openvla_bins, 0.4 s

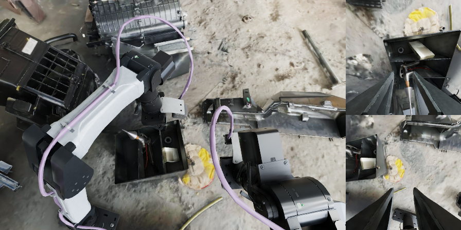R 155 133 497, -3 6 100, 100 -6 3, 37. L -44 23 613, 16 54 82, 3 83 -55, 36. Camera 743, 1 -39 -92

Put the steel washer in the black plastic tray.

done
